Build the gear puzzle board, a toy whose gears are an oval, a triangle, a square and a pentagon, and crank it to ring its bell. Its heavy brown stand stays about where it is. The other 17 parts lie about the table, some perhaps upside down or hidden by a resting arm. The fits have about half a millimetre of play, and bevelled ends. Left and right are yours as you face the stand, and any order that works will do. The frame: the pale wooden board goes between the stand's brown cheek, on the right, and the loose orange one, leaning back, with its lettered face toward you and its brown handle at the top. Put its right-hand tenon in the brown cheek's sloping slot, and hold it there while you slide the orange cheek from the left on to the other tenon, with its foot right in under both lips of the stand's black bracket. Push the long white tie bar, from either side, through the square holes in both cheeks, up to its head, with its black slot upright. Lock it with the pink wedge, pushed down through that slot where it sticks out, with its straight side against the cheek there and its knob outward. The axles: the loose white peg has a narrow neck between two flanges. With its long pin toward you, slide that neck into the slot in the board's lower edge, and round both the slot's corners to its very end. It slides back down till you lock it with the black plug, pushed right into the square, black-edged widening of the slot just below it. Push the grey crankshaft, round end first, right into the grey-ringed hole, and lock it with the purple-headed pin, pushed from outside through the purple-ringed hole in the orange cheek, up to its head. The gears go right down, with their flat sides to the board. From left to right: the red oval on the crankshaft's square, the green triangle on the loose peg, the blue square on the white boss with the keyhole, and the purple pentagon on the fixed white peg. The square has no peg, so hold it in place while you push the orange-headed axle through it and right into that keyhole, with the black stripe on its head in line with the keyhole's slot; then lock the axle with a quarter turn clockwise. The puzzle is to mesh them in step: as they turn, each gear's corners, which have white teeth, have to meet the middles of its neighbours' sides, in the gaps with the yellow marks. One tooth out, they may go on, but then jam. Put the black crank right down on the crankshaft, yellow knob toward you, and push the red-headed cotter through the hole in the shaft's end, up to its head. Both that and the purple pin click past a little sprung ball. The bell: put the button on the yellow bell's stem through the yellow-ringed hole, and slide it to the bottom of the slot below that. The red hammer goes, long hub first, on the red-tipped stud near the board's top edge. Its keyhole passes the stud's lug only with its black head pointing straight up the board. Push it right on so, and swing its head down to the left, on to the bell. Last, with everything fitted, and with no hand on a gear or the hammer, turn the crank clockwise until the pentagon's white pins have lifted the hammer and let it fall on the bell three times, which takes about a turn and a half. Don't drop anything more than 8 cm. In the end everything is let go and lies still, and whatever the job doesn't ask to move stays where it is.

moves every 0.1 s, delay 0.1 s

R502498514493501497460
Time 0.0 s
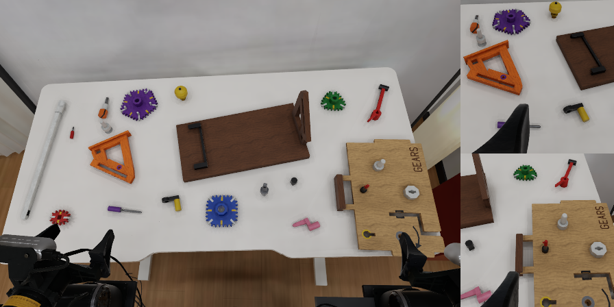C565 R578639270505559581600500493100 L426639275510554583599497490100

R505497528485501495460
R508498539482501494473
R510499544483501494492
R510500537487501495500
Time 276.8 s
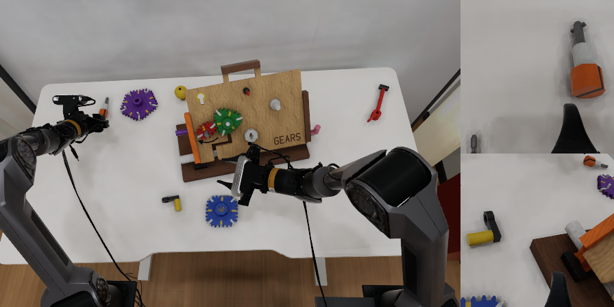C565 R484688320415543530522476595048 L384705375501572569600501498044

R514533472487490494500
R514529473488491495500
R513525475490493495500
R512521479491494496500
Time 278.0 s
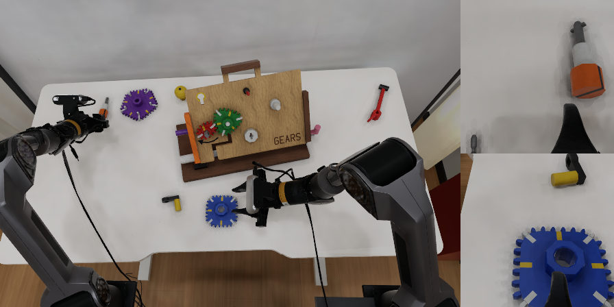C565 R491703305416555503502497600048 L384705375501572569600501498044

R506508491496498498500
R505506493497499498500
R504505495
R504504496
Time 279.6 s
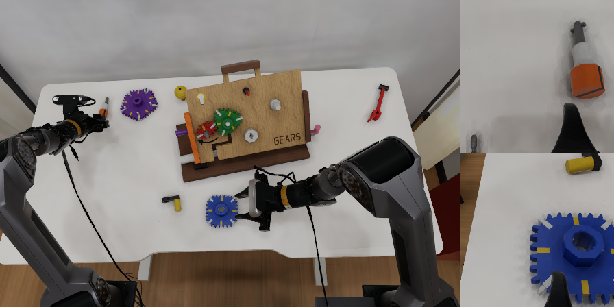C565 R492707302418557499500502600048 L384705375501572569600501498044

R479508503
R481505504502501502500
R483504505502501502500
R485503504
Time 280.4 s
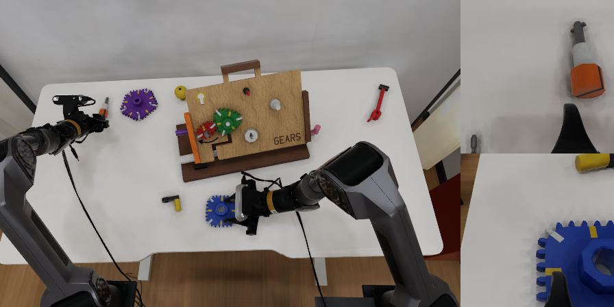C565 R484713301418557500501503600048 L384705375501572569600501498044

R489501504
R491499504
R493498504
R494497504
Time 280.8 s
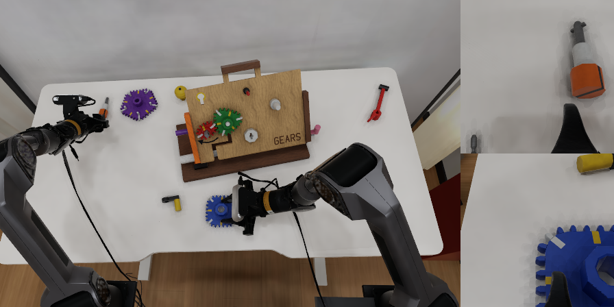C565 R483713302418557500501503600048 L384705375501572569600501498044

R494497504
R494497504502501501460
R496498503502501501460
R498498502501500500466
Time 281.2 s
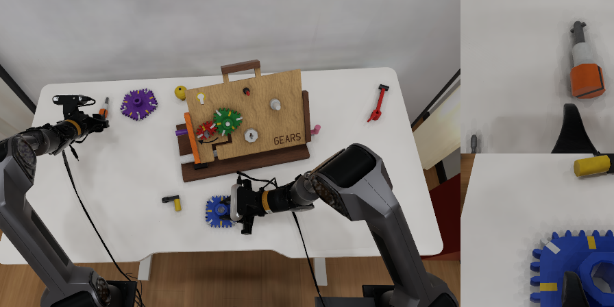C565 R482713302417556501502501600032 L384705375501572569600501498044

R499499501501500500469
R499499501500500500469
R499499500500500500469
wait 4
R501487501501500501490
R501476503
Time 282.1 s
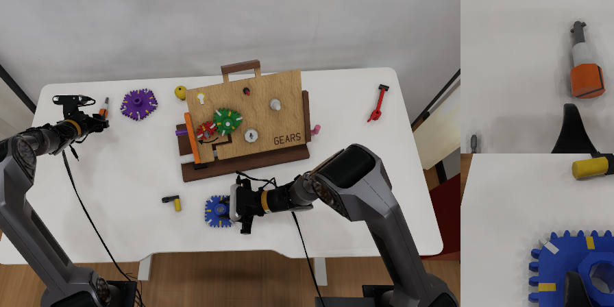C565 R481713303417556501502501600032 L384705375501572569600501498044

R503461511507498503490
R505451518512496505490
R508451523517494506490
R511454526520494506490
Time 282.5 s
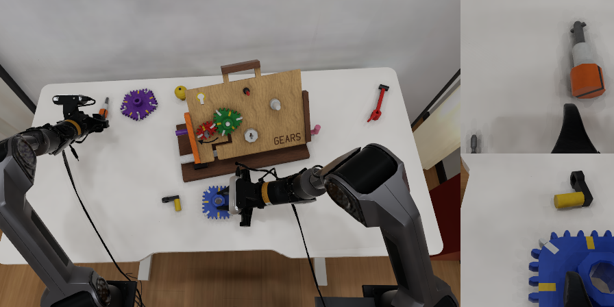C565 R481699308415553505500490599032 L384705375501572569600501498044

R513459526521494505490
R513460525522494505490
R515461525523494505490
R516462525523493505490
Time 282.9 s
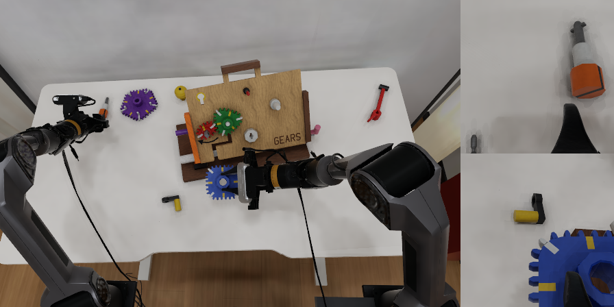C565 R486688317413548512495467594032 L384705375501572569600501498044

R519466525524493503490
R521471524524493502490
R526480523524492500490
R529488523523492499490
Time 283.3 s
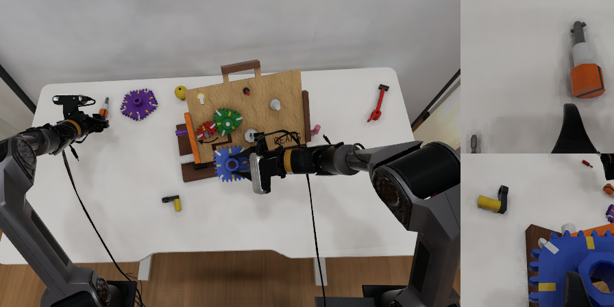C565 R492681324412545517490448585032 L384705375501572569600501498044

R529496522520492498490
R525500518517493497490
R521503514513494498490
R516505510510494499490
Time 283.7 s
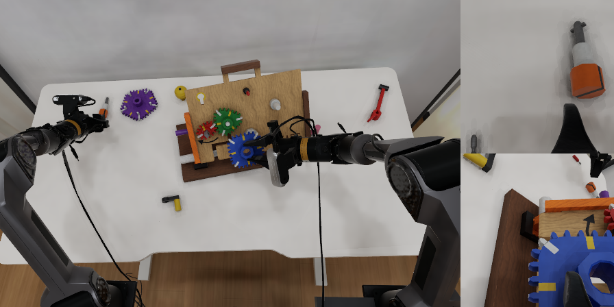C565 R502680332413545521480430569032 L384705375501572569600501498044

R510505510507495500490
R506504509505496500490
R503503508503498500490
R503502507502498501490
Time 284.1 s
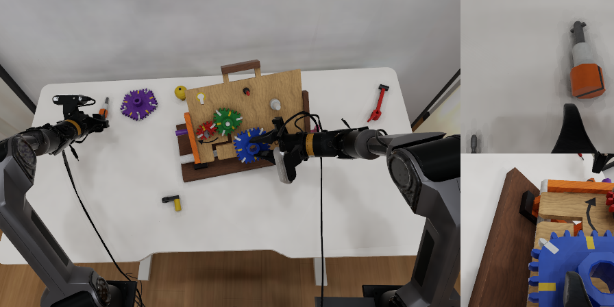C565 R505682335413545521476426563032 L384705375501572569600501498044

R503503507502498501490
R503504507
R503503507502498501490
R502501505
